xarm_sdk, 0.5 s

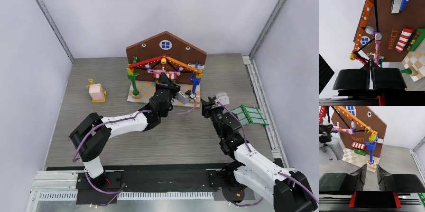R 312 -193 198, 97 25 0, 25 -97 1, 30. L 400 -4 268, 96 -26 0, 0 1 -100, 0. Camera -162 7 966, 50 1 -87, -1 -100 -2
right.set_servo_cartesian([311.7, -192.7, 197.6, 70.5, -89.4, 123.8])
right.set_gripper_position(299)
left.set_servo_cartesian([400.4, -3.7, 268.4, -90.2, 0.7, -105.3])
left.set_gripper_position(0)

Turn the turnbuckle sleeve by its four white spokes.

right.set_servo_cartesian([311.8, -192.8, 197.9, 68.4, -89.4, 126.0])
right.set_gripper_position(295)
left.set_servo_cartesian([399.8, -2.5, 248.5, -90.2, 0.5, -105.2])
